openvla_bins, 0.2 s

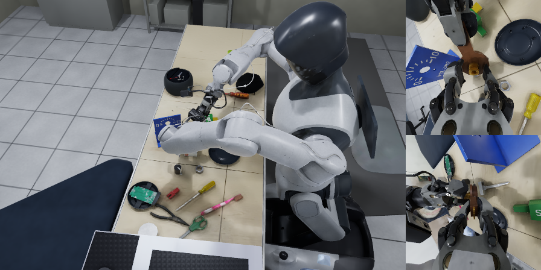R -30 -52 1331, -50 84 21, 26 -9 96, 15. L -50 9 1315, 22 -4 97, 79 59 -16, 41. Camera 1122, 1 -65 -76

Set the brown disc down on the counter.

128 128 128 128 128 128 0 128 128 128 128 129 129 0
